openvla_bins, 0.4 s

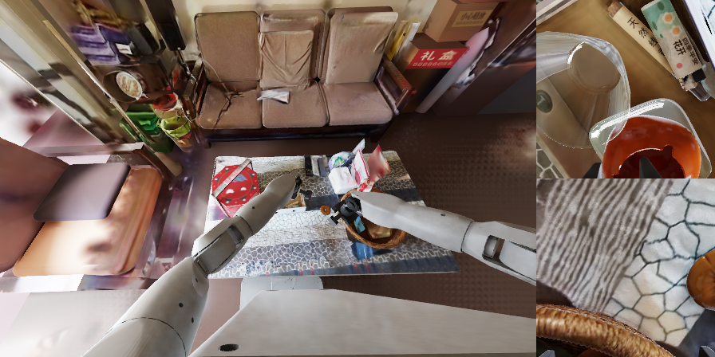R 386 205 902, 3 52 85, -55 -70 45, 63. L 133 85 963, 10 36 93, -39 87 -30, 17. Base. Camera 1035, -2 -52 -86

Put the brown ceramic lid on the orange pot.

124 110 161 128 139 145 211 110 124 97 124 128 130 52 128 128 128
